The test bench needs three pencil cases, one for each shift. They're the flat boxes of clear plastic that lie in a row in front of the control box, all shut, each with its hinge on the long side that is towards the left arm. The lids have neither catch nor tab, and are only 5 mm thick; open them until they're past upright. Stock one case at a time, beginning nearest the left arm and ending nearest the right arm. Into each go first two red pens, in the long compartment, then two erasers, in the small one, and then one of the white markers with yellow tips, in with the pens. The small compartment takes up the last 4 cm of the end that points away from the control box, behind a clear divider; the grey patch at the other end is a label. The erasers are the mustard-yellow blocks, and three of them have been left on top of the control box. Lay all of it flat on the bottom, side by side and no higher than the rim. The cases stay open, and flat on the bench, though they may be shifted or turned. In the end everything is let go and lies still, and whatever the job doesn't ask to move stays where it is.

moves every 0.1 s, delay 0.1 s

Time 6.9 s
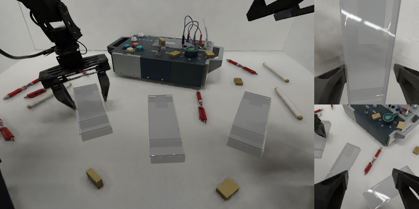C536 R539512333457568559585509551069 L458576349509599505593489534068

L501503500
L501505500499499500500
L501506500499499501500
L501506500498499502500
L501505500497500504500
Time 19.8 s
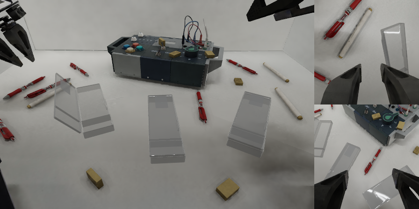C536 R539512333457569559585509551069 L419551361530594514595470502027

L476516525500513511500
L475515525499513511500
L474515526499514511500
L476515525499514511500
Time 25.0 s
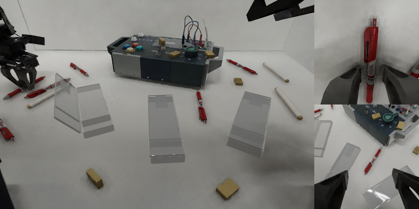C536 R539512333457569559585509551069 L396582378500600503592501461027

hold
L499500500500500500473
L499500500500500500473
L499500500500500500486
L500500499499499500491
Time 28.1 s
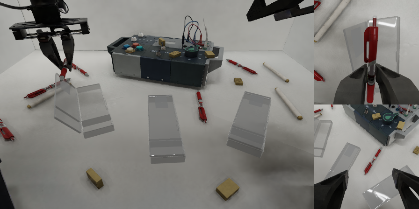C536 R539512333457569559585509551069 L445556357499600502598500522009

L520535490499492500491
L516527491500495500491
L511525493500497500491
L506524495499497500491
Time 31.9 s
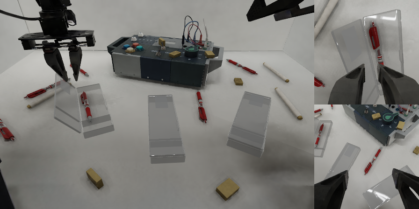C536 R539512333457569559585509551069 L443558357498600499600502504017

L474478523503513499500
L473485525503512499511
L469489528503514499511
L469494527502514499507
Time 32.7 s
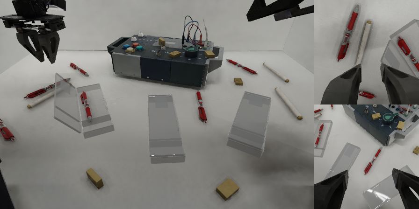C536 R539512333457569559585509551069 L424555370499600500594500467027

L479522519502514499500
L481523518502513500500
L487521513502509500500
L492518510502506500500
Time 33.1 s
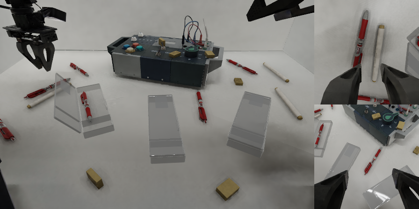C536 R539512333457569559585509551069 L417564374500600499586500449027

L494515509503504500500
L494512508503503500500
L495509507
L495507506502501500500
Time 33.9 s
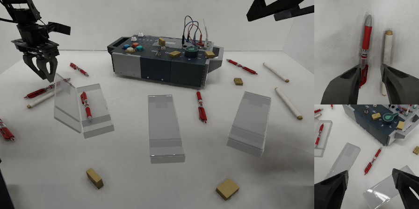C536 R539512333457569559585509551069 L416573375500600500582500443027

L495501506
L496498507
L496497507
L497496507
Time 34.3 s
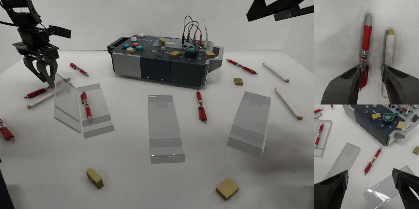C536 R539512333457569559585509551069 L416574375500600499582500443027

L497496507
L497496507
L497497504
L498498503
L499498502
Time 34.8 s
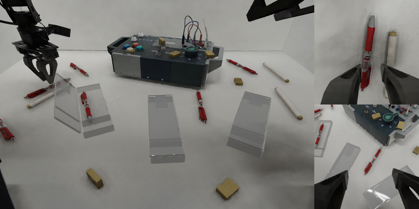C536 R539512333457569559585509551069 L415574376500600501582501443027

L499498502
L500499501
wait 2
L499507500501503499500
L498513500501506499500
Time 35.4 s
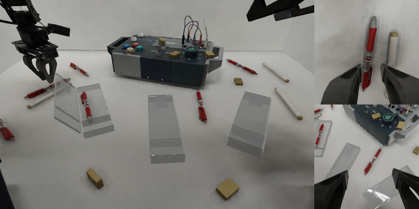C536 R539512333457569559585509551069 L415574377500600502581501442027

L497518498500506500500
L498518496499505500500
L499516495498503500500
L500513495
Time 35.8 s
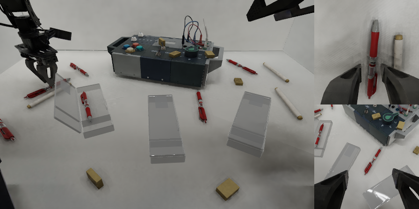C536 R539512333457569559585509551069 L414578378500600503577502437027

L500513495
L500512496
L500512496
L500510496
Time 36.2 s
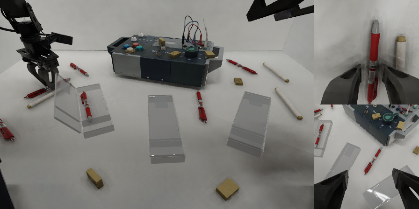C536 R539512333457569559585509551069 L414581378500600503577502437027

L500509496
L500507496
L500505496
L500505496
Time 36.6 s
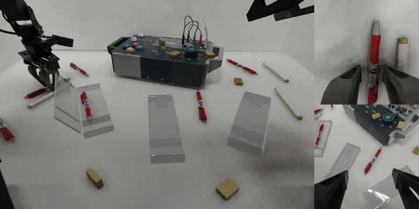C536 R539512333457569559585509551069 L414582378500600503577502437027

L500504496
L500504496
L500504496
L500504496
L500504496
L500504496
L500504496
L500504496
L500504496
L500504496
L500504496499500499473
L500503496499500499473
L500500500500500500485
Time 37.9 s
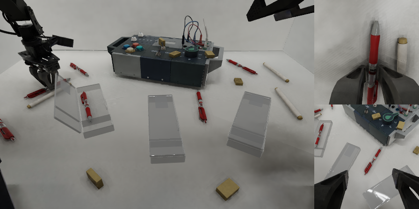C536 R539512333457569559585509551069 L414582378501600503577501436009

L500500500500500500491
L500501499500500500491
L500501500500500500491
L500492499
L500483500
L500466500500494500491
L500450503501489500491
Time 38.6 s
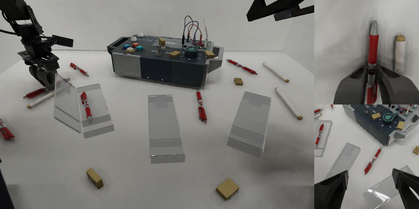C536 R539512333457569559585509551069 L414579377501600501578500437009

L505440503502483500491
L510436502502479501491
L521448496502481501491
L532460492502484501491
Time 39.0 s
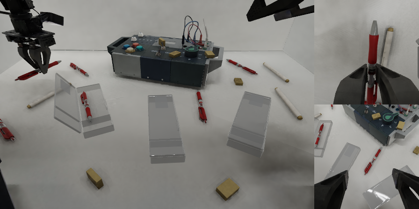C536 R539512333457569559585509551069 L416561375500600500591500459009

L538470489502487500491
L540477484501487500491
L539479483501487500491
L540480482501487500491
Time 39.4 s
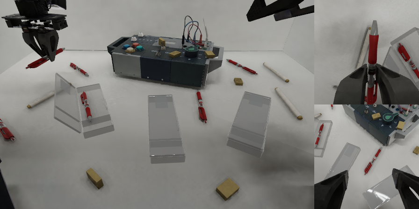C536 R539512333457569559585509551069 L429553371500600501597500476009

L529485487501492500491
L530489486500491500491
L533493483500487500491
L536494483500487500491
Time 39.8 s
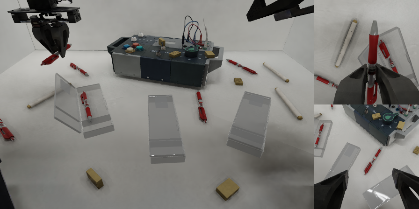C536 R539512333457569559585509551069 L439550367500600501600500492009

L534506485501488500491
L529519486501486501491
L527526487501486501491
L526532486499487501491
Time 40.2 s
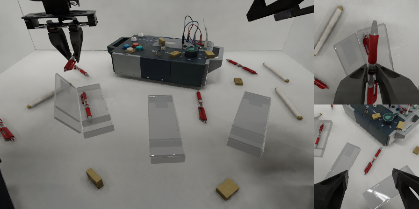C536 R539512333457569559585509551069 L450554363499600502599500511009

L524537486499487500491
L521536486499488500491
L516527489499492500491
L511524491499495501491
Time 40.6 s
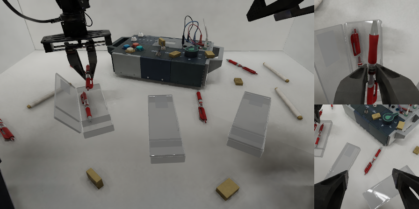C536 R539512333457569559585509551069 L457565361500600502596500526009

L507524493499496501491
L505522493499497501491
L504519494499497500491
L504516494
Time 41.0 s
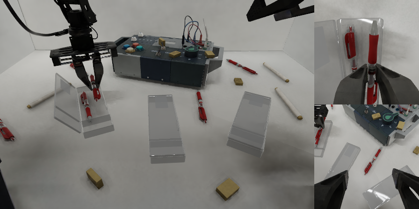C536 R539512333457569559585509551069 L458572360499600502595500532009

L504514494499498500491
L504512493
L504511493498499501491
L504511493498499501491
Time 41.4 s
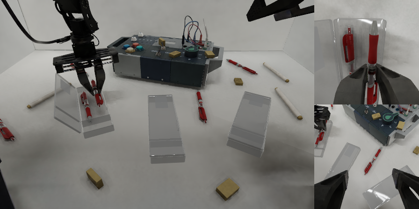C536 R539512333457569559585509551069 L458575360499600502594500534009

L504511494
L503508495
L503505496
L503502496
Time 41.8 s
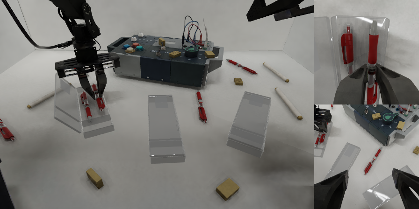C536 R539512333457569559585509551069 L459578360499600501594500535009

L503502495
L503502495
L503502495
L502502496
L501501497
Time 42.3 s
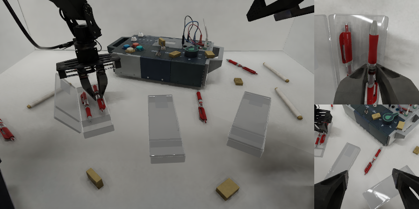C536 R539512333457569559585509551069 L459578359499600501594501535009

hold
hold
hold
hold
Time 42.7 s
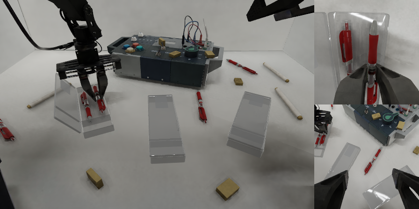C536 R539512333457569559585509551069 L459578358499600500594501534009

L500500500500499500514
L500500500500499500507
L500500500500499500505
hold
hold
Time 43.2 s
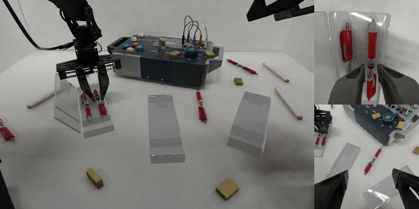C536 R539512333457569559585509551069 L459578358499600500594501535017

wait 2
L501489498
L501478494500501500500
L504473486499509501500
L507473480497515503500
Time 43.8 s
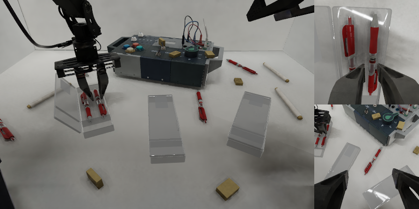C536 R539512333457569559585509551069 L460574356498600499594502533017

L509479470495519504500
L510484464495520504500
L507489473497514502500
L507489472496514502500
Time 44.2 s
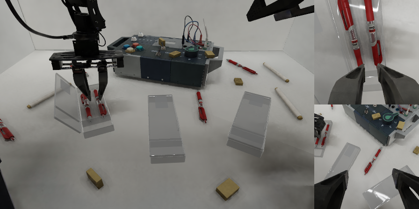C536 R539512333457569559585509551069 L462569344493599493599508512017

L507489468495516502500
L507490473496514502500
L508491472495515501500
L508490468494516502500
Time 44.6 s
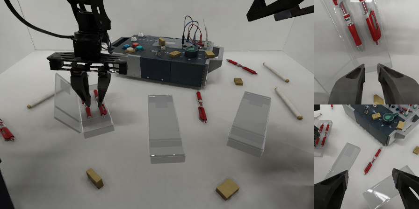C536 R539512333457569559585509551069 L464567333489599489599511494017

L507491473495513501500
L508491470495514501532
L508490467493516501532
L507491472494513501520
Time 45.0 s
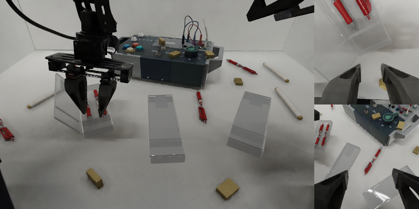C536 R539512333457569559585509551069 L467564322484597484596512476045

L508492470494513500500
L508491466493515500500
L507492471494513500500
L508492469493514500500
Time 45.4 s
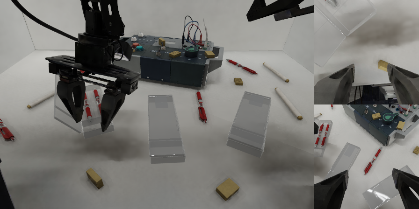C536 R539512333457569559585509551069 L469562312481596480591510461048

L508492466492515500500
L507493472493512500500
L506500474492514500500
L505506477491515500500
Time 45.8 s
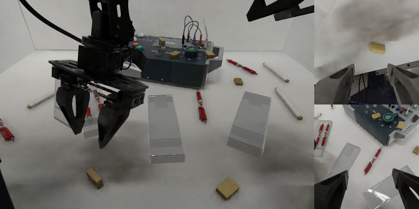C536 R539512333457569559585509551069 L471560302477594476584506446048

L504507481492512500500
L501511488494507500500
L500514494496504501500
L500515497497503501500
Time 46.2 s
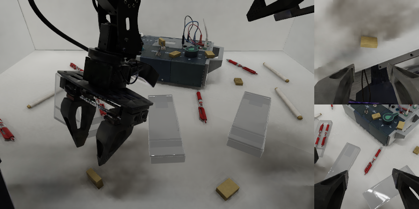C536 R539512333457569559585509551069 L472563296474592472576501435048

L500513497498503500500
L500511498498503500500
L500510497498503500500
L499510497498502500500
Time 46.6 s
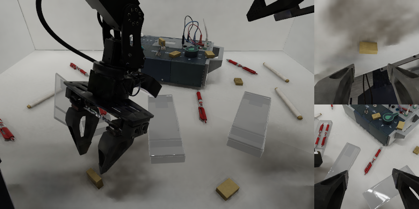C536 R539512333457569559585509551069 L472566296473592471574500432048

L499509497498502500500
L499508498498502500500
L500505498
L499503498
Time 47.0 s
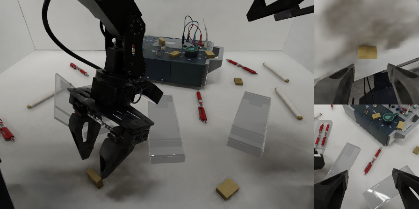C536 R539512333457569559585509551069 L472569295473592471572499431048

L499502498
L499501498
L499501498
L499501498
hold
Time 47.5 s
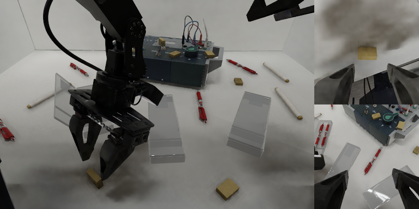C536 R539512333457569559585509551069 L472569295473592471572499431048

hold
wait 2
L498506500
L496512500
L495514500500500501500
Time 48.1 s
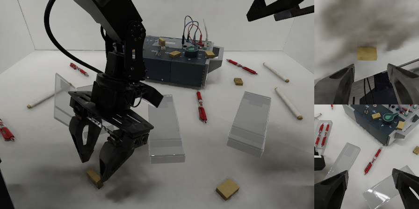C536 R539512333457569559585509551069 L472571295473591470572499430048

L495513501
L497508501
L498506502
L498507502
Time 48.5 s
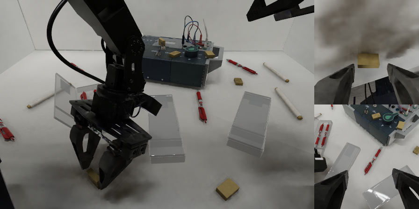C536 R539512333457569559585509551069 L471575294472591470571499430048

L499508501
L499507501
L499506502
L499505502
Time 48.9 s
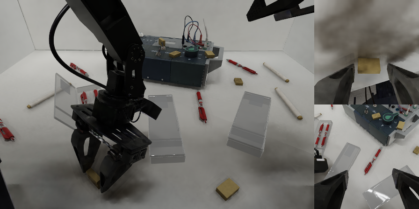C536 R539512333457569559585509551069 L471577294472591470571499430048

L499503502
L499502502
hold
hold
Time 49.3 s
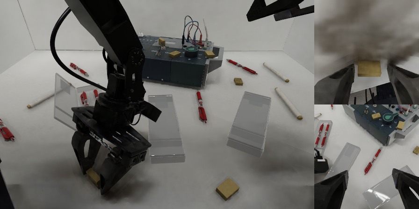C536 R539512333457569559585509551069 L470578294472591470571499430048

hold
hold
hold
hold
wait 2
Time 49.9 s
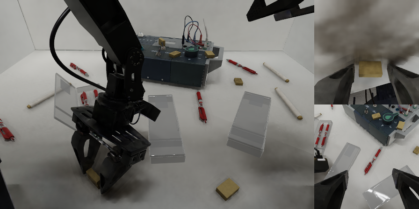C536 R539512333457569559585509551069 L470578295472591470572499430048

hold
L501499500500500500460
L500499500500500500460
L500500500500500500465
L500500500500500500468
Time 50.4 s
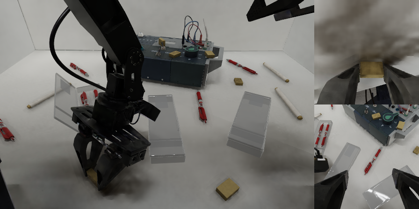C536 R539512333457569559585509551069 L470578295472591470572499430032

L500500500500500500468
L500500500500500500468
L499491502
L499483504
L500479509502502495490
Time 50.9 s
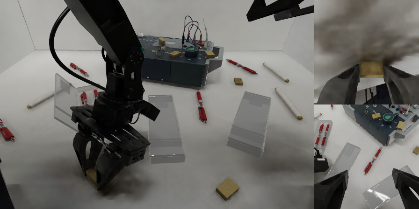C536 R539512333457569559585509551069 L470576295471591469572499430032

L500480514505504490490
L499483519508506485490
L499486524510507482490
L499489529511508481490
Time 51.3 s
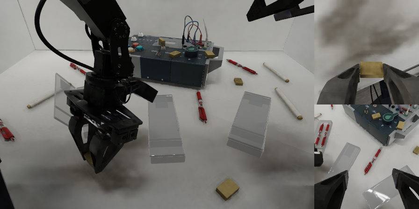C536 R539512333457569559585509551069 L470571301484596477566493425032

L498492532511508481490
L498493533512508481490
L498493533512507482490
L498493532513507482490
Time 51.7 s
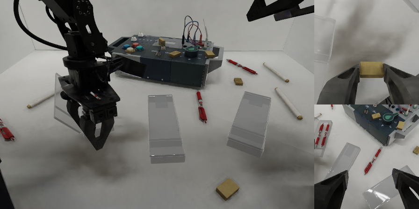C536 R539512333457569559585509551069 L469569312504599491554490417032

L499492533513506482490
L499492533514506482490
L499493532514505483490
L500495522509501489490
